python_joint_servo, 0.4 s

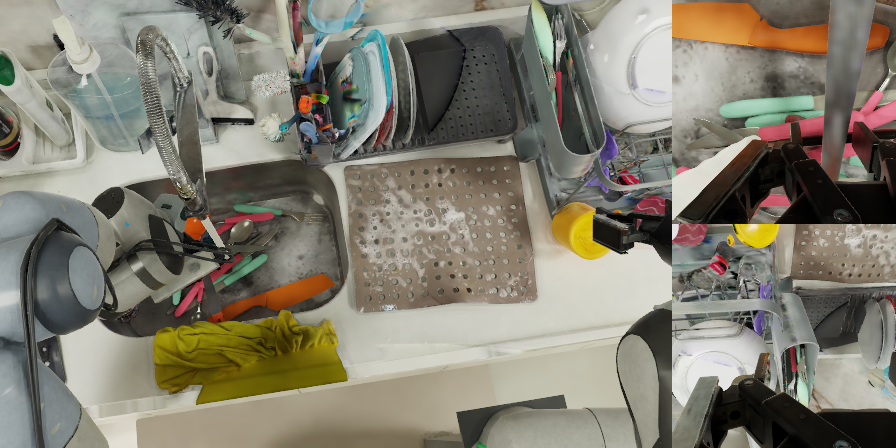R joints -8 -80 -15 -162 -7 117 -13, 283 -402 413, 56 0 -83, 2 100 1, 88. L joints 15 40 -17 -135 -20 165 2, 432 230 -118, -13 -28 -95, -34 91 -22, 44. Camera 68 14 1203, 31 -5 -95, -15 -99 0
right.servo_j([-0.142, -1.389, -0.260, -2.831, -0.121, 2.039, -0.219])
right.gripper.move(0.088)
left.servo_j([0.264, 0.693, -0.299, -2.357, -0.353, 2.878, 0.034])
left.gripper.move(0.044)

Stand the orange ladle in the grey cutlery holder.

left.servo_j([0.260, 0.693, -0.292, -2.357, -0.352, 2.877, 0.034])
